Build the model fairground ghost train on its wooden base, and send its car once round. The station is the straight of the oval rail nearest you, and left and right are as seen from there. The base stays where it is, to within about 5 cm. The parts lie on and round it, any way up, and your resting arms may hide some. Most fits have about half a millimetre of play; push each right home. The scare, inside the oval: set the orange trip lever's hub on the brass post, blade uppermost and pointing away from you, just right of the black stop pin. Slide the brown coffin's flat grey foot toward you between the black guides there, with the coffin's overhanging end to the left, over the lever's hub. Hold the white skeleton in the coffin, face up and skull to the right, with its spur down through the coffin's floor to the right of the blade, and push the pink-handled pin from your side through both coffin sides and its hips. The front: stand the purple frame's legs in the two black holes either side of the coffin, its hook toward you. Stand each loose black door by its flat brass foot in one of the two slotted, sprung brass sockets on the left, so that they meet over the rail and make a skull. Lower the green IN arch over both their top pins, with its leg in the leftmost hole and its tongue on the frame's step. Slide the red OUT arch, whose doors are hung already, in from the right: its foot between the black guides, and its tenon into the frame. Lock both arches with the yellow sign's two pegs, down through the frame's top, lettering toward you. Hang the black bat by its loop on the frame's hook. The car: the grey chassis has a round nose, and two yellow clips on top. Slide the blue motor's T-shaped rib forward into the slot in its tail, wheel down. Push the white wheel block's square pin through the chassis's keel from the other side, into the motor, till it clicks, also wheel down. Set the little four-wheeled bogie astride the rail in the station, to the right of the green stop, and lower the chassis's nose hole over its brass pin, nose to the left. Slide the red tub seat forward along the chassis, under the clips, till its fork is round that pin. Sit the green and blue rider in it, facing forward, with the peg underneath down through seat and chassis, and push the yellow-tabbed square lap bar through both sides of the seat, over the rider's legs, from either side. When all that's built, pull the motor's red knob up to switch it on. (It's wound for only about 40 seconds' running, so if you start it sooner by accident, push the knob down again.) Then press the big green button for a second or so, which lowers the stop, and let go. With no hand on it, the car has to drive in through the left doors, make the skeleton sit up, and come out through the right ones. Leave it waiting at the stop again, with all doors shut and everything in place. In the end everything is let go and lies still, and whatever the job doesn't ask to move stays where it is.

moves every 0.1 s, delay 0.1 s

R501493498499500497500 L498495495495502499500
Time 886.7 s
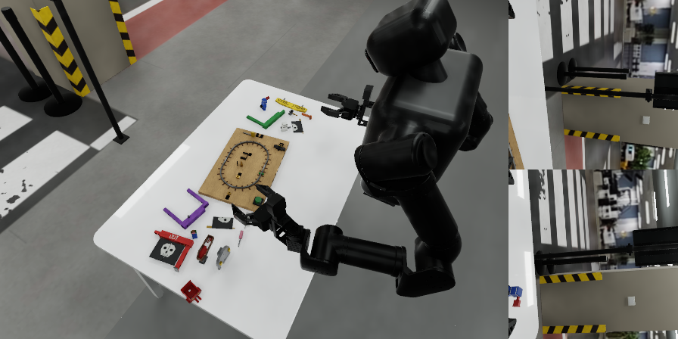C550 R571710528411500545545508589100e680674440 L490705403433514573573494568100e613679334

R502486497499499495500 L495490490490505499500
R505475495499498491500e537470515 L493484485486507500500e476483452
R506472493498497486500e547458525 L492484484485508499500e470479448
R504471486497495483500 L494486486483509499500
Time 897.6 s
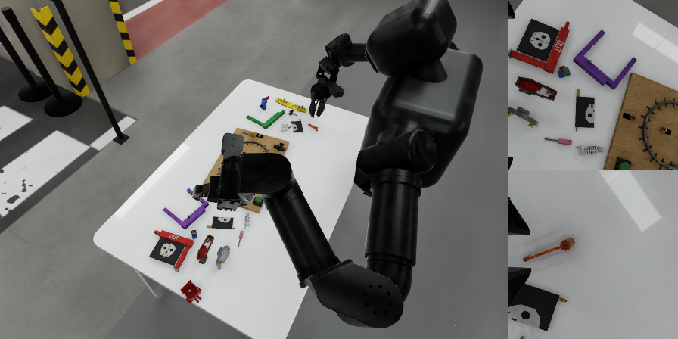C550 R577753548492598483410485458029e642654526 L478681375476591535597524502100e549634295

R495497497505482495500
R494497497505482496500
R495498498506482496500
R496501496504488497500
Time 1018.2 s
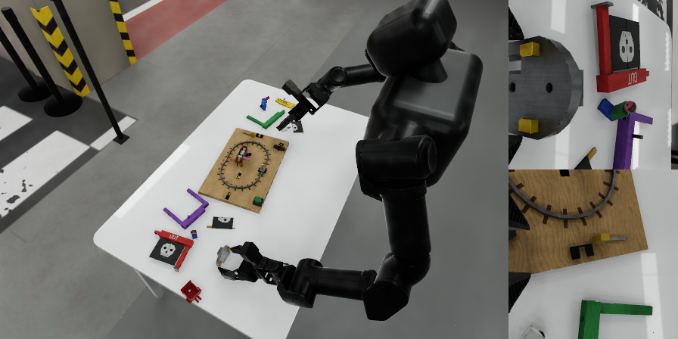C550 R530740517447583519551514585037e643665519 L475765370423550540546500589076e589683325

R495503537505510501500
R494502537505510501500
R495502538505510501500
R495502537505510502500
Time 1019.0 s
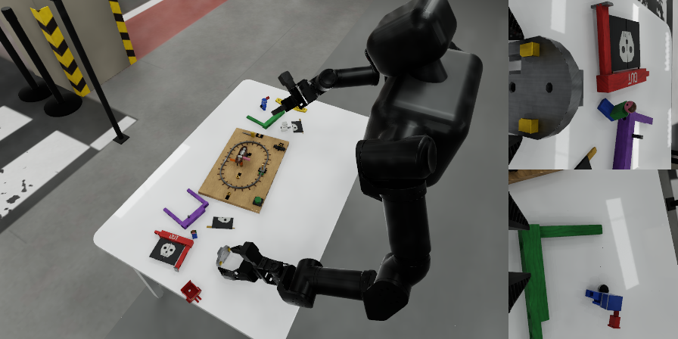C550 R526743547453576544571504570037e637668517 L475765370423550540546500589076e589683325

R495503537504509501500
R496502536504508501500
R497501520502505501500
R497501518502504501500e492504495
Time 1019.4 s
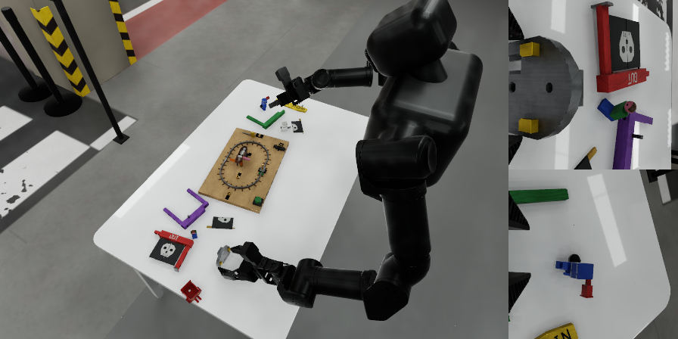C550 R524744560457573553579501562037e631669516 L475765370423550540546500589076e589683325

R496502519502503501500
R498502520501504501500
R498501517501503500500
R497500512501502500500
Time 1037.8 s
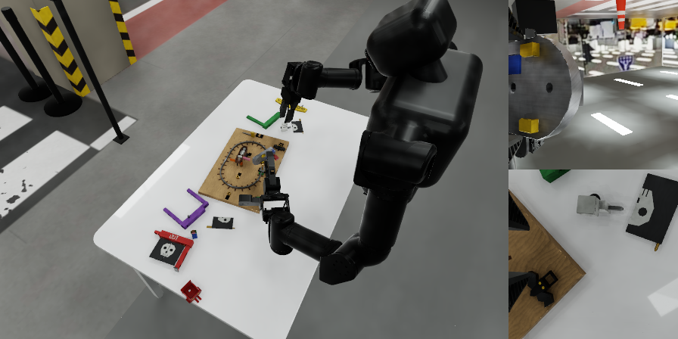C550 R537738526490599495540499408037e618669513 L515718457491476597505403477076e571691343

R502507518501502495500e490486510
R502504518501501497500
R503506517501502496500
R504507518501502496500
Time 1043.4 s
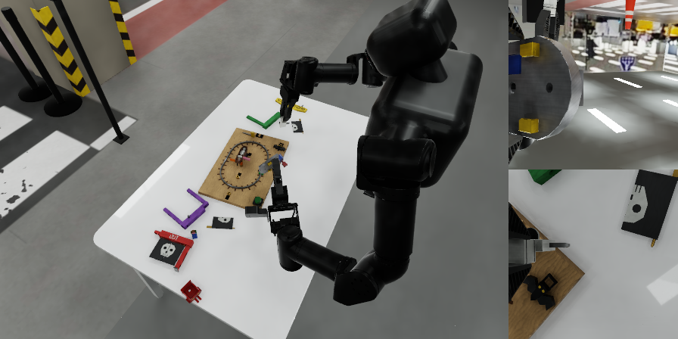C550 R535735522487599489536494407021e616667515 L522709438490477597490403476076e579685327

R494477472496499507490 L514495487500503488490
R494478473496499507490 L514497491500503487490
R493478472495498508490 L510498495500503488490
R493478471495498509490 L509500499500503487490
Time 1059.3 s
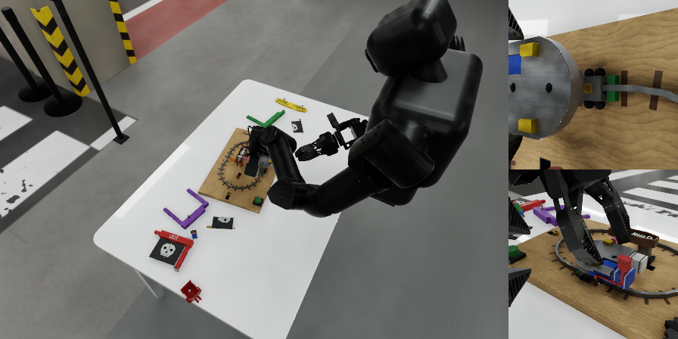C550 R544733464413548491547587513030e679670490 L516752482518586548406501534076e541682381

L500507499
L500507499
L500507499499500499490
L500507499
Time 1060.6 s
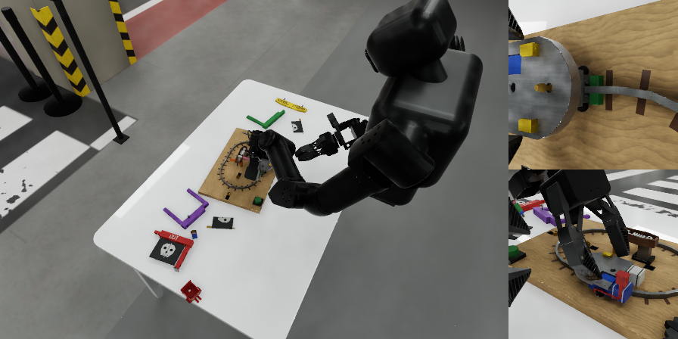C550 R544733464413548491547587513030e679670490 L516758481519586547406502534076e542682382

L499500500500500500506
hold
L501501498
L501501498
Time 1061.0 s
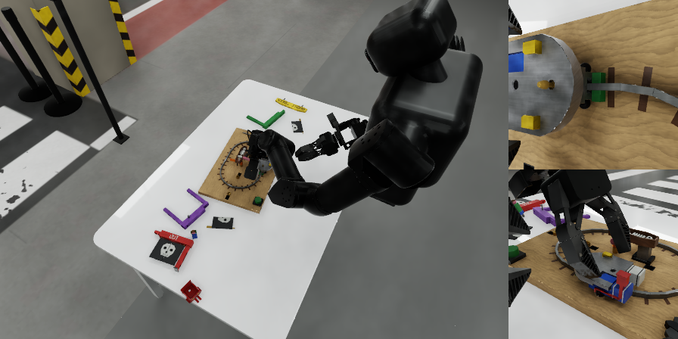C550 R544733464413548491547587513030e679670490 L516757482519586547406501534083e542682382

L500501498
L500502498
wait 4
L499495497
L497489494
L495482491
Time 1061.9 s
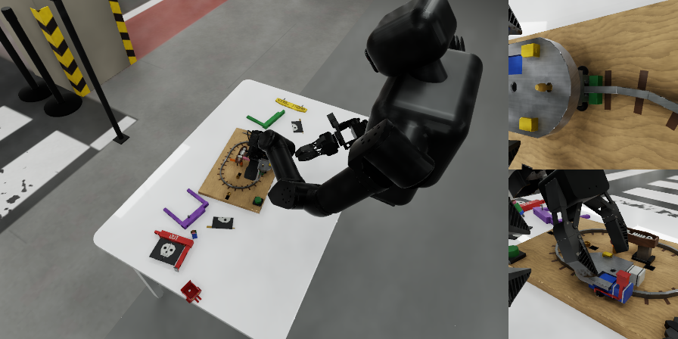C550 R544733464413548491547587513030e679670490 L515756480519586547406502534083e541682380

L494477489
L489483480499500501481
L485491473498501502481
L484497471498501502484
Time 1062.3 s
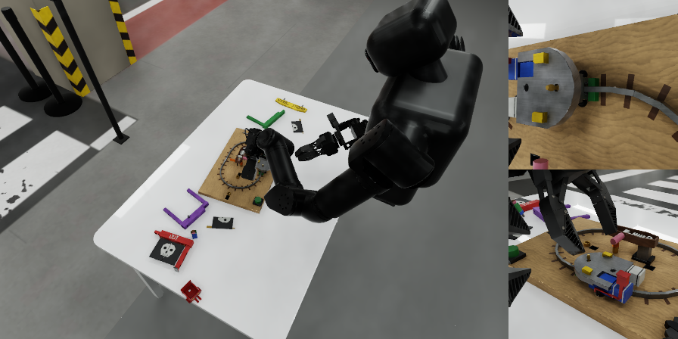C550 R544733464413548491547587513030e679670490 L513750473519587546406502535075e539682375

L485497471497502503493
L485498469497502503500
L484499469496502503500
L485500469496502503500
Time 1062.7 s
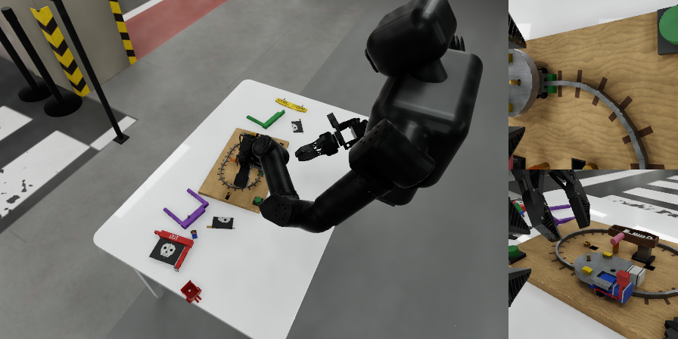C550 R544733464413548491547587513030e679670490 L506750458517590540407501537064e535681364

L484499470496503503500e497497481
L485500469496503503500e497497481
L484500469496502503500
L483500468496502503500
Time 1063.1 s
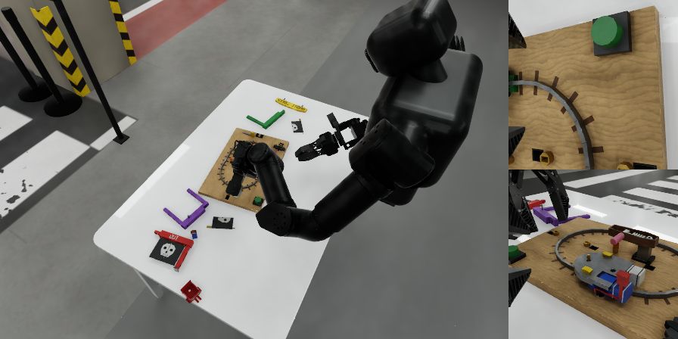C550 R544733464413548491547587513030e679670490 L501750447515593535408500540064e533679357

L484500470496502503500
L484500469495502503500
L484499468495503504500
L484499469495503504500
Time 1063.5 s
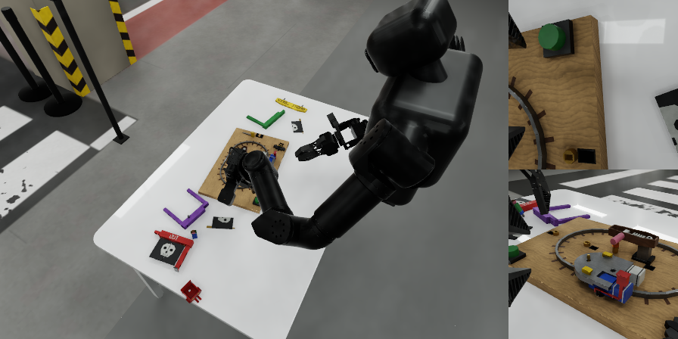C550 R544733464413548491547587513030e679670490 L493750432511596527410499543064e531676348

L485500469495503503500
L485501468495503503500
L485500468495502503500
L486500469495503503500
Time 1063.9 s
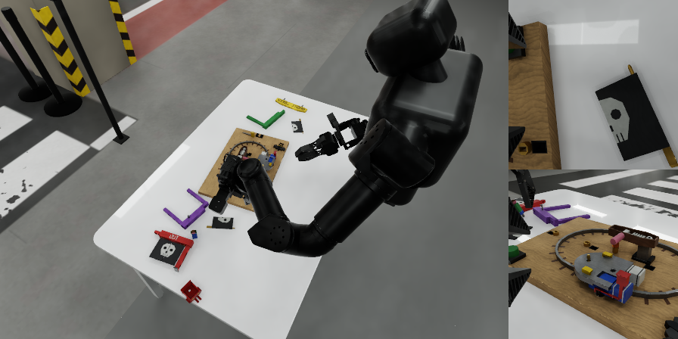C550 R544733464413548491547587513030e679670490 L487750419508598520411498545064e529671341

L485501468495503504500e493485483
L485501468495503504500e493485483
L484500469495503503500
L484500469495503503500
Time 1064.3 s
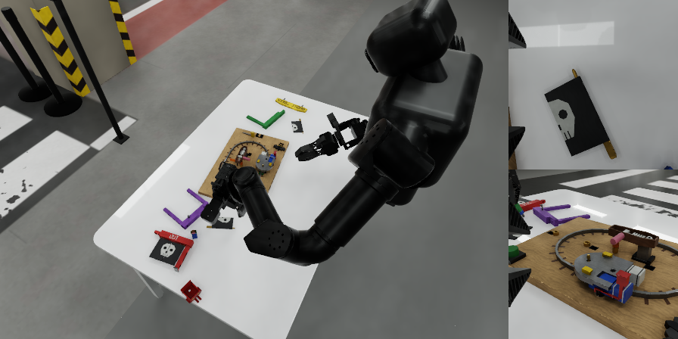C550 R544733464413548491547587513030e679670490 L481750406504599512413498549064e527666334

L484500468494503503500
L485500468494503503500
L484501468495502504500
L484501468495502504500
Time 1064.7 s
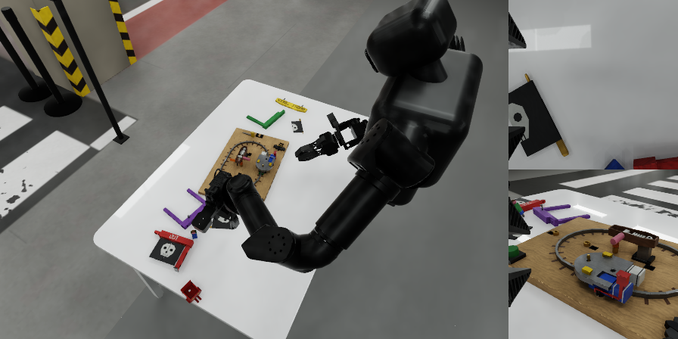C550 R544733464413548491547587513030e679670490 L475750393500600505415498552064e527662329

L485501467495503503500
L484501467495503503500
L484501467494502503500
L485501468494502503500
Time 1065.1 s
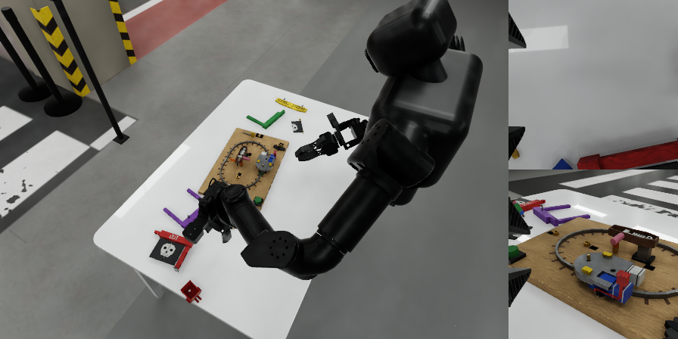C550 R544733464413548491547587513030e679670490 L469750381496600498416498555064e527658325

L484501467495503503500
L484500468496503503500
L484501467495502503500
L485502467495502503500
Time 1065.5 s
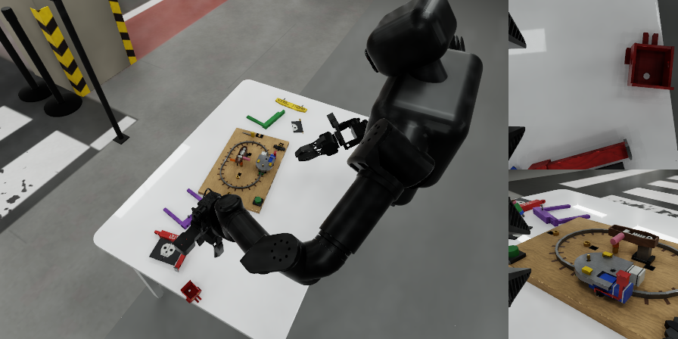C550 R544733464413548491547587513030e679670490 L462751366492599491419499558064e527654321

L485501468495502503500
L484501467496502502500
L484501467496502502500
L484500467496501503500
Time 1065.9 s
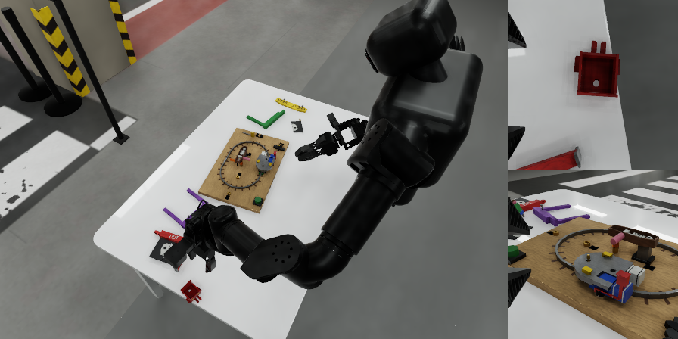C550 R544733464413548491547587513030e679670490 L456751353488598485420500560064e527652318

L491500481497501502500
L493501485
L493502485498502501500
L491500483
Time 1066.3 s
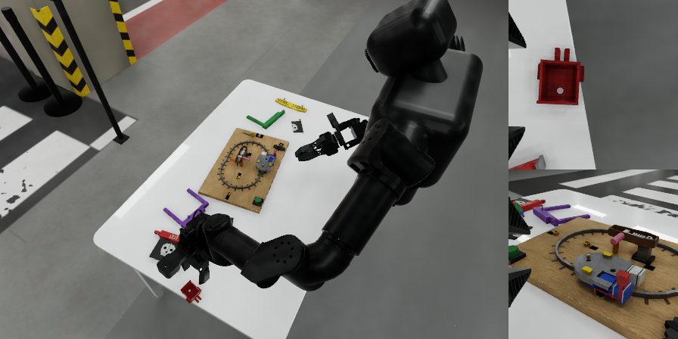C550 R544733464413548491547587513030e679670490 L453751345486597482421500561064e527650317

L493500486
L494500489499501501500
L496503493
L498506497
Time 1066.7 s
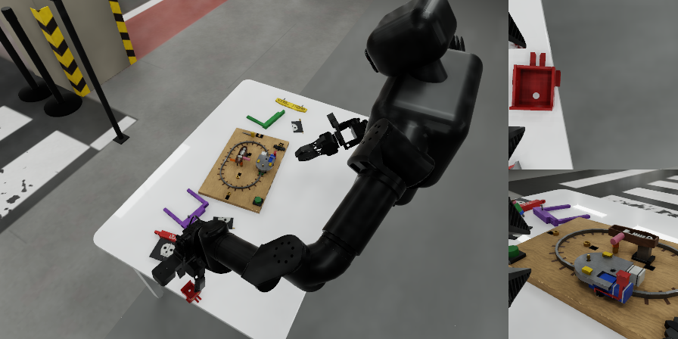C550 R544733464413548491547587513030e679670490 L450752340484597480422500562064e527650317

L498507498
L498507498
L498506498
L498505499
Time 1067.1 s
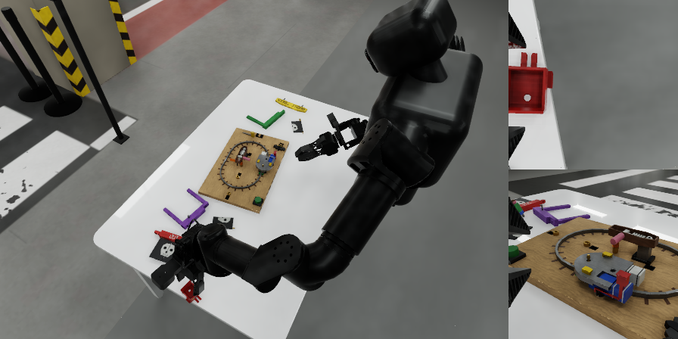C550 R544733464413548491547587513030e679670490 L450754338484597480422500562064e527650317

L499503501
hold
L500501502
hold
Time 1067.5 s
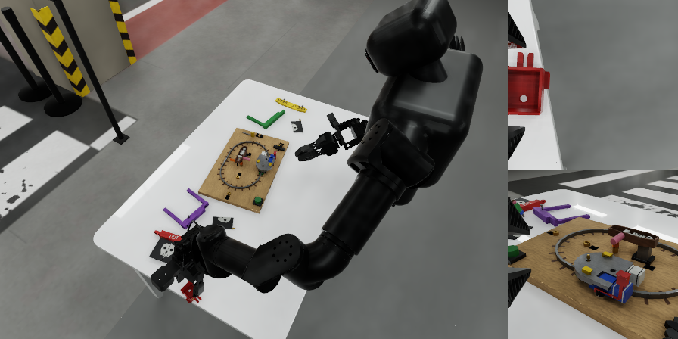C550 R544733464413548491547587513030e679670490 L449755338484597480422500562064e527651318

hold
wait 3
L499505499499501500500
L497511498
L497514498500502500500
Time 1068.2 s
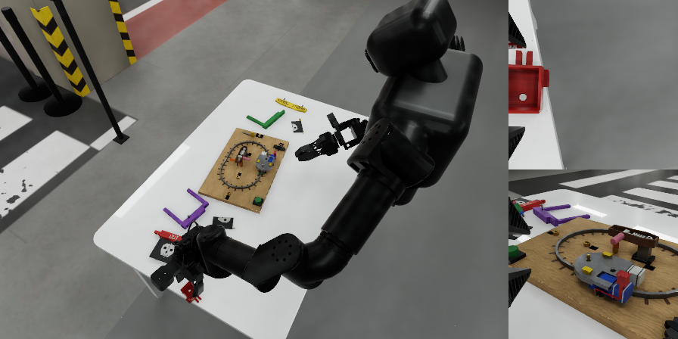C550 R544733464413548491547587513030e679670490 L449757338484597480423500563064e527652319

L497513497
L498507497
L499506499
L498507498
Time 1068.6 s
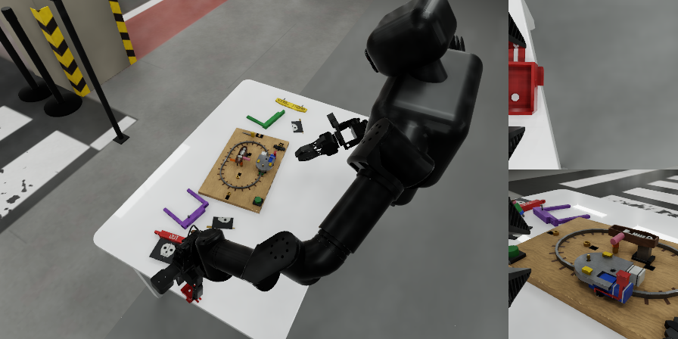C550 R544733464413548491547587513030e679670490 L448761337483597480423500564064e526654322

L499508498
L499507498
L499505499
L499506498
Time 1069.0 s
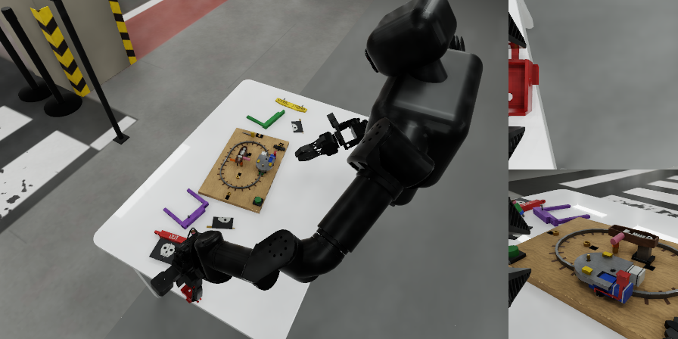C550 R544733464413548491547587513030e679670490 L448764337484597480423500564064e526656323

L499507498
L500506498
L500502499
hold
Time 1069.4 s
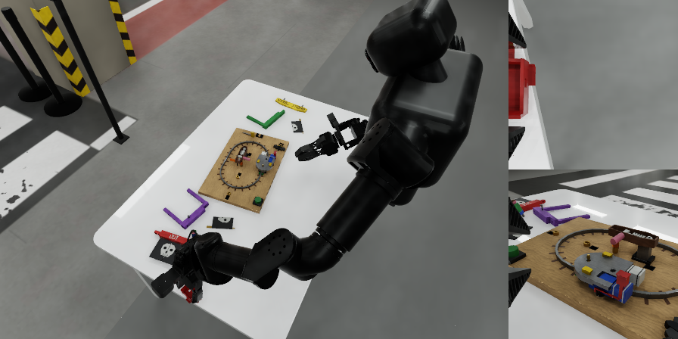C550 R544733464413548491547587513030e679670490 L447766336484597480423500564064e526657325

L499500500500501500460
L500500500500501500460
L500500500500500500460
L500500500500500500460
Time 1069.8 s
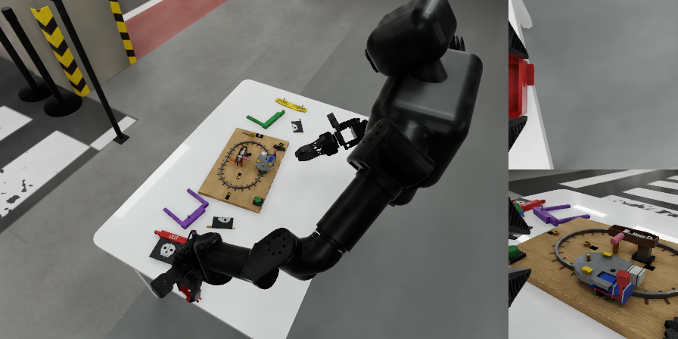C550 R544733464413548491547587513030e679670490 L447766337483597481424500565048e526657325

L500500499500500500460
L500500499500500500460
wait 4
L500494500
L500487500
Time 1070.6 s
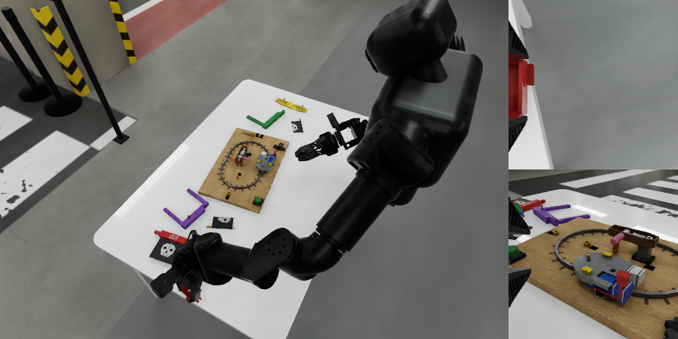C550 R544733464413548491547587513030e679670490 L447765336483597480424500565048e526656324

L502481507500501499490
L504479514501502499490
L508485526503504499490
L512492532503505498490
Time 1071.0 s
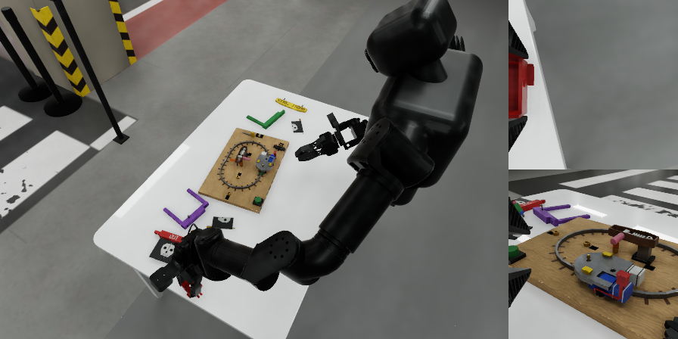C550 R544733464413548491547587513030e679670490 L449759340484597481425501567048e526653321

L516497536502506497490
L515497536502507497490
L515497536502507497490
L515497536502507497490
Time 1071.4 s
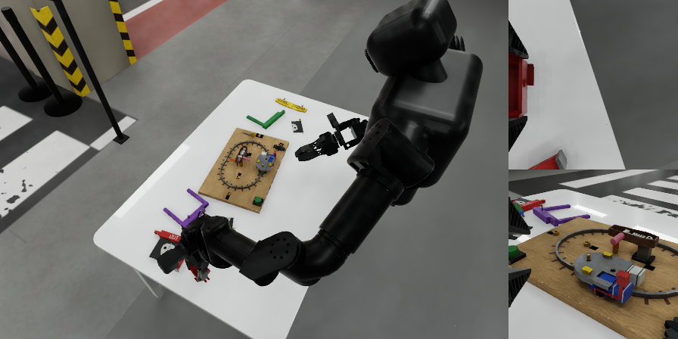C550 R544733464413548491547587513030e679670490 L455757354487598486432502573048e526654321

L509498523502504499490
L509498523502505499490e503508503
L512498528501506498490e502509505
L515498538503507498490
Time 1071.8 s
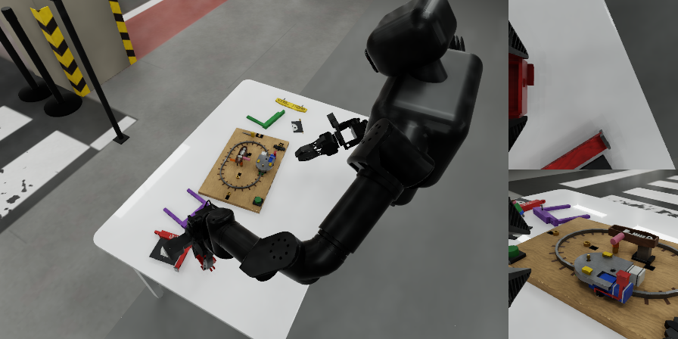C550 R544733464413548491547587513030e679670490 L459756363489599488437502578048e527655322

L508497523502504499490
L509498522501505499490
L512497529501507499490
L516497538502508498490
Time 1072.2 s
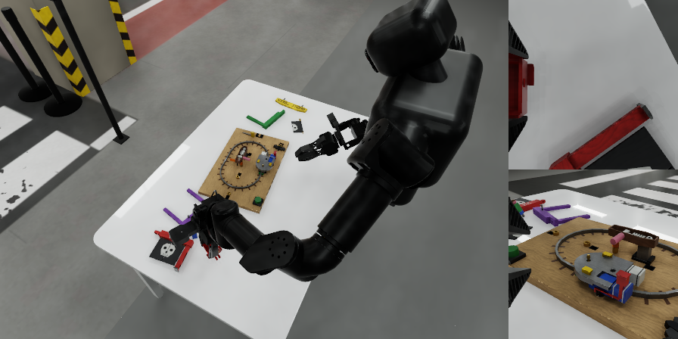C550 R544733464413548491547587513030e679670490 L464755375490599491444502583048e526657324

L509498523501505499490
L509498523501505499490
L512497528501506499490
L516497538502508499490
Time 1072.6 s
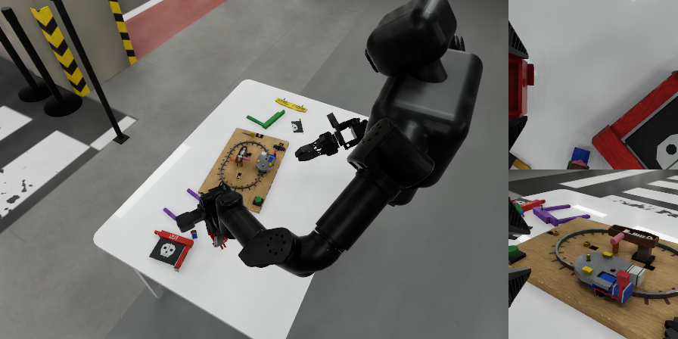C550 R544733464413548491547587513030e679670490 L469755386491599494451501587048e526659328

L509498522501505500490
L509498522501505500490
L512497528500507500490
L517496538501509499490
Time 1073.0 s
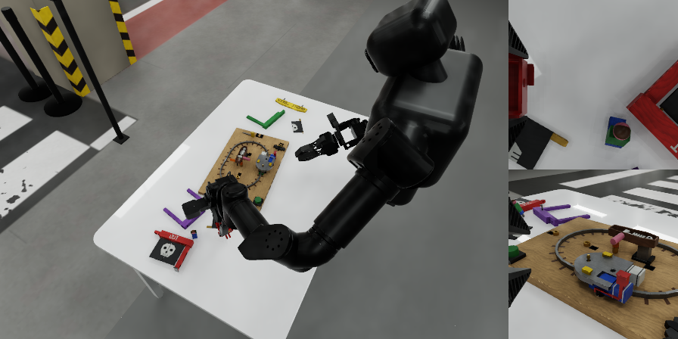C550 R544733464413548491547587513030e679670490 L472754394491599495457501590048e525661331

L510497523501506499490
L508497522501505500490
L511497528501507500490
L516497537501509500490
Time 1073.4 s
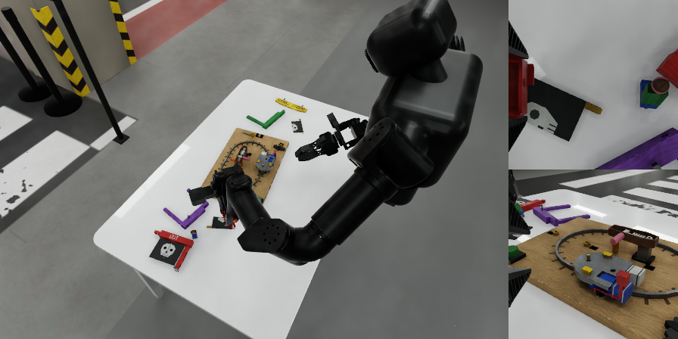C550 R544733464413548491547587513030e679670490 L477753405492600497465500594048e524664336

L509498522501505501490
L509498522501505501490
L511497527500507501490e495501516
L517497537501509500490e494501521
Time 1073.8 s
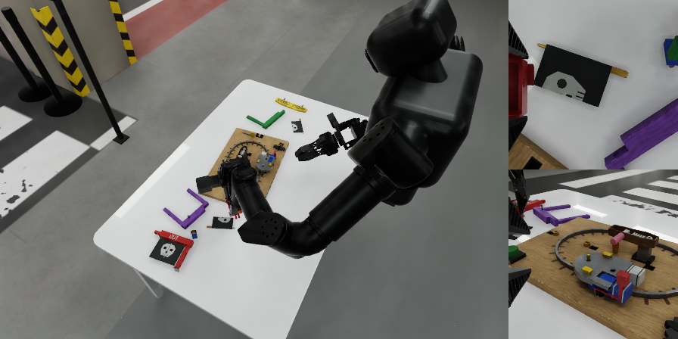C550 R544733464413548491547587513030e679670490 L482753417491600499476499597048e523666342

L509497522501505500490
L509498521500505501490
L511497528500507501490
L517496537501509501490
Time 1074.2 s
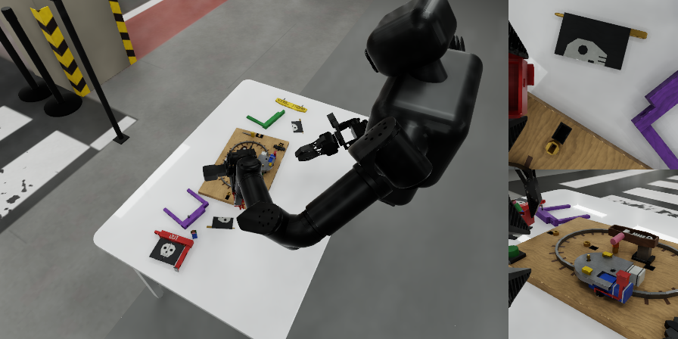C550 R544733464413548491547587513030e679670490 L487752428490599500484498599048e522667348

L508497521500505501490
L509498521500505501490
L511498527500507502490e495497520
L516497536501510502490e495497525
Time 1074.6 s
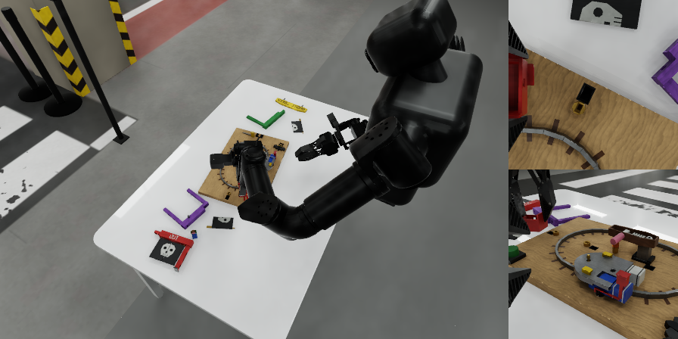C550 R544733464413548491547587513030e679670490 L491751438488599502493498600048e521668355

L508497521500506501490
L508497521500505502490
L511497527500507502490
L517496536501509502490
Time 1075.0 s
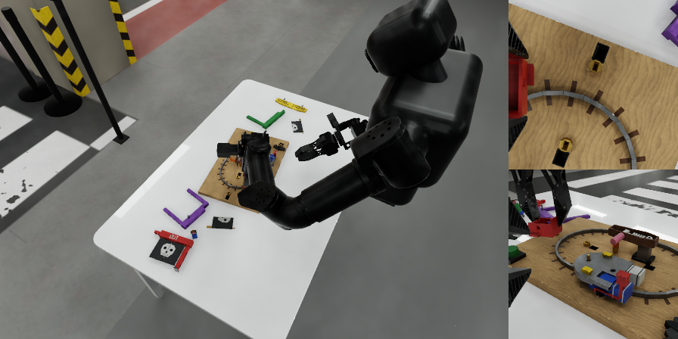C550 R544733464413548491547587513030e679670490 L495750446487599503501497600048e520667362

L508497521500505502490
L509498521500505502490e497494518
L510498527500507503490e498493524
L515496536501509503490
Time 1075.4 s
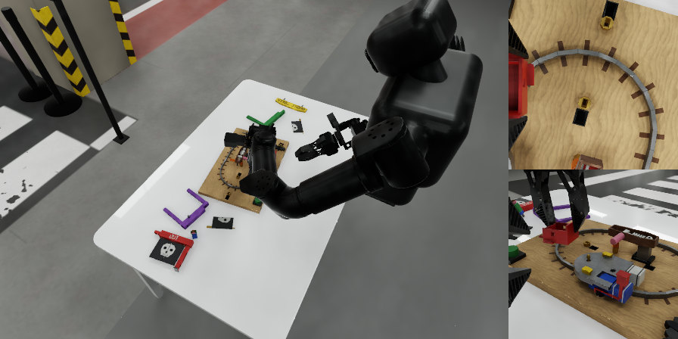C550 R544733464413548491547587513030e679670490 L500749459484599505512497599048e520667372

L508497521500506502490
L508498521500505503490
L510497528500507504490
L517496534500509503490
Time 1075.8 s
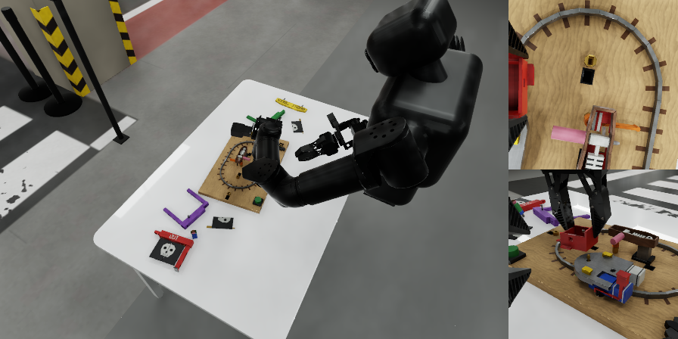C550 R544733464413548491547587513030e679670490 L505749469481598507522498598048e522665380

L508497521500505502490
L505498517500504503490
L506499517500505503490e501492517
L509498519501505502490e501491517
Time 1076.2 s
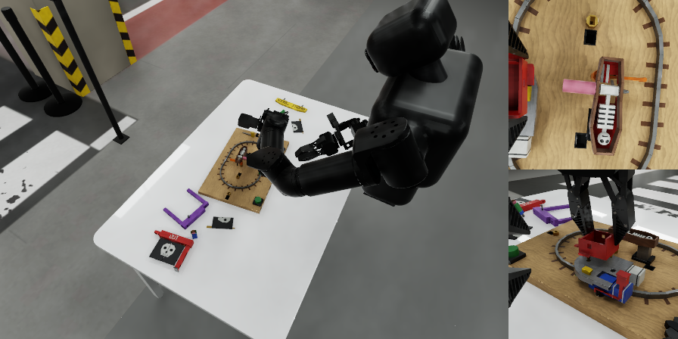C550 R544733464413548491547587513030e679670490 L508748476479597508528498596048e523664388

L504497514500503502490
L504498511500503502490
L503499508
L502502505
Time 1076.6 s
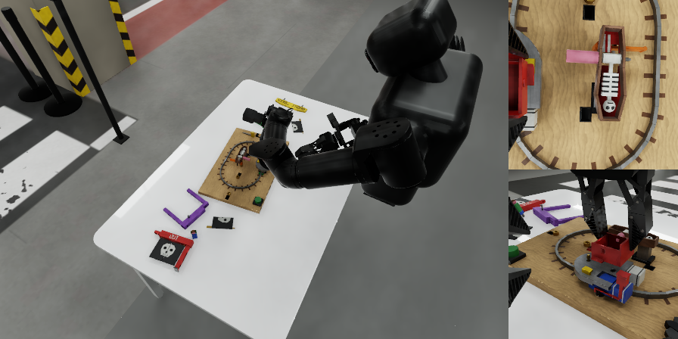C550 R544733464413548491547587513030e679670490 L510748482477597509533499594048e524662393

L502504504
L504505504500501501490
L505506504
L505506504e501497506
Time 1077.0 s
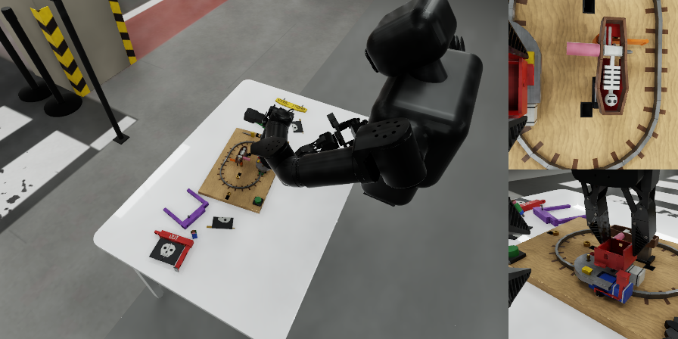C550 R544733464413548491547587513030e679670490 L511750483476597509533499594048e525662394

L502503503e499496504
hold
L500498501
L501499501
